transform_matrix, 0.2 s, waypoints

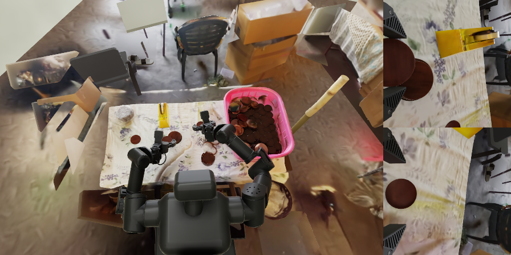R 613 -93 63, 65 15 -74, 23 -97 0, 96. L 500 148 71, 66 -13 -74, -19 -98 0, 79. Camera -116 12 1350, 48 -2 -88, -5 -100 0
right matrix: 0.724 0.225 0.653 0.613 0.167 -0.974 0.151 -0.093 0.670 0.000 -0.743 0.063; gripper: 0.096
left matrix: 0.727 -0.193 0.659 0.500 -0.141 -0.981 -0.132 0.148 0.672 0.003 -0.740 0.071; gripper: 0.079

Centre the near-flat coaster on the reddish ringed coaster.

right matrix: 0.722 0.228 0.653 0.612 0.170 -0.974 0.152 -0.093 0.670 0.001 -0.742 0.063; gripper: 0.097
left matrix: 0.726 -0.234 0.646 0.501 -0.167 -0.972 -0.165 0.112 0.667 0.012 -0.745 0.072; gripper: 0.039
